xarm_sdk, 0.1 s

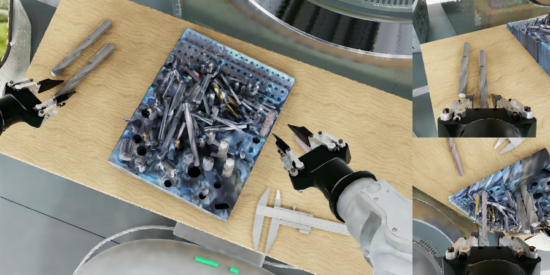R 411 -17 429, 45 55 -70, -77 64 1, 26. L 397 388 261, 65 -28 -71, -40 -92 0, 31. Camera 202 34 1221, 20 7 -98, 34 -94 0
right.set_servo_cartesian([411.2, -17.5, 428.5, 179.6, 45.5, -129.9])
right.set_gripper_position(233)
left.set_servo_cartesian([396.5, 388.3, 260.9, 179.7, -45.0, -23.3])
left.set_gripper_position(271)

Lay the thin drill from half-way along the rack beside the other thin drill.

right.set_servo_cartesian([411.2, -19.4, 425.4, 179.5, 45.2, -130.2])
right.set_gripper_position(238)
left.set_servo_cartesian([396.7, 388.1, 261.2, 179.7, -45.1, -23.3])
left.set_gripper_position(270)
